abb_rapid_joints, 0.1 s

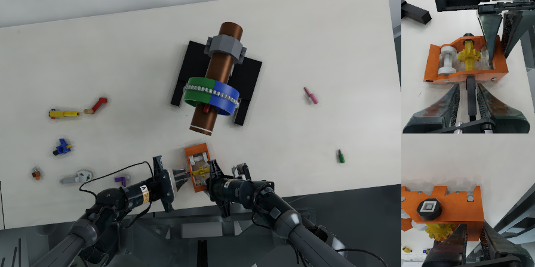R joints 47 100 -38 61 30 72, 143 -23 50, -11 48 -87, -98 -20 1, 18. L joints -33 97 -21 68 -34 -26, 180 55 54, 14 -69 -71, -98 -19 -1, 28. Camera 296 -17 696, 2 1 -100, -5 -100 -1
T_ROB_R: MoveAbsJ [46.9,100.4,-37.7,60.7,30.1,72.1], vmax, fine, tool0;
T_ROB_R: g_MoveTo 18.0;
T_ROB_L: MoveAbsJ [-33.3,97.1,-21.3,68.1,-34.1,-26.1], vmax, fine, tool0;
T_ROB_L: g_MoveTo 27.6;

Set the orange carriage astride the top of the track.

T_ROB_R: g_MoveTo 0.0;
T_ROB_L: MoveAbsJ [-31.6,94.6,-20.5,73.0,-33.7,-30.3], vmax, fine, tool0;
T_ROB_L: g_MoveTo 28.4;
